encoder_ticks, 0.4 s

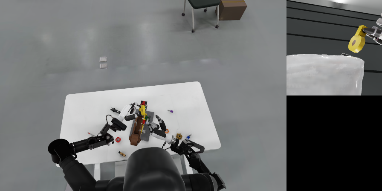R joints 1 -16 67 116 86 -20 -28, 350 -67 378, 92 6 39, 0 99 -15, 27, tips -58 131 185, -66 177 196, -55 135 143, -77 133 138, -98 136 136. L joints -69 40 2 -108 33 42 -16, 414 -1 344, 2 -99 -15, 86 -5 50, 16, tips 24 137 190, 29 173 201, 30 137 150, 52 135 148, 72 138 148. Camera 2 -7 1229, 50 -1 -87, -6 -100 -2
2056,1871,2807,3362,3028,1819,1731,27,-58,131,185,-66,177,196,-55,135,143,-77,133,138,-98,136,136,1259,2499,2070,818,2421,2523,1869,16,24,137,190,29,173,201,30,137,150,52,135,148,72,138,148

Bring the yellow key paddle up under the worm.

2028,1949,2781,3399,3154,1804,1787,25,-58,131,185,-66,177,196,-55,135,143,-77,133,138,-98,136,136,1367,2339,1987,911,2437,2553,1774,0,24,137,190,29,173,201,30,137,150,52,135,148,72,138,148
